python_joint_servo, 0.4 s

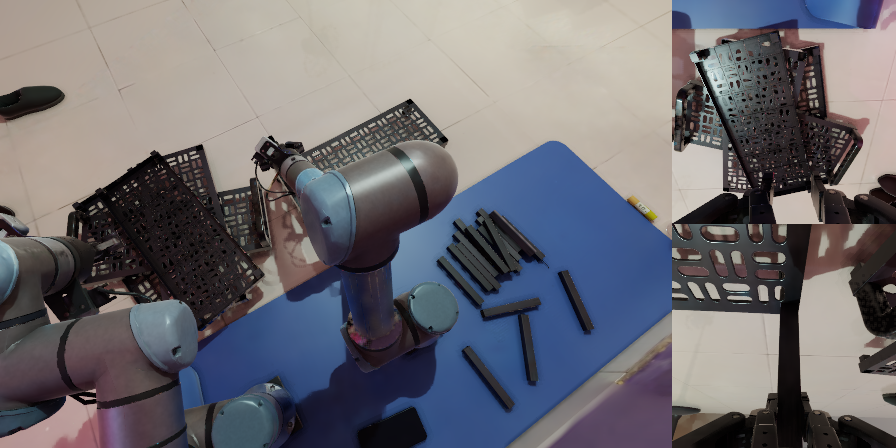R joints 85 -69 135 -214 -85 -2, 604 -124 175, 86 1 -51, -1 100 0, 22. L joints 71 -126 112 -102 -80 -15, 377 290 421, 45 2 -89, 1 100 3, 36. Camera -2 24 1003, 34 -20 -92, -51 -86 0
right.servo_j([1.479, -1.210, 2.351, -3.741, -1.484, -0.032])
right.gripper.move(0.022)
left.servo_j([1.241, -2.191, 1.962, -1.780, -1.403, -0.258])
left.gripper.move(0.036)

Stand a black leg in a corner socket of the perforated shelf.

right.servo_j([1.475, -1.207, 2.353, -3.750, -1.476, -0.027])
right.gripper.move(0.046)
